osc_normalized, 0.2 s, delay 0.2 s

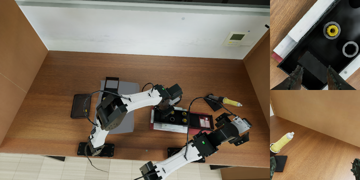R 114 -443 247, 49 -85 -21, -86 -50 1, 93. L 226 -129 112, 12 -25 -96, -78 -63 7, 32. Camera -145 38 925, 52 1 -85, 5 -100 2

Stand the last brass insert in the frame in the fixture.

[0.000, 0.000, 0.000, 0.000, 0.000, 0.000, -1.00, 0.003, 0.313, 0.011, -0.070, 0.155, 0.390, 0.32]
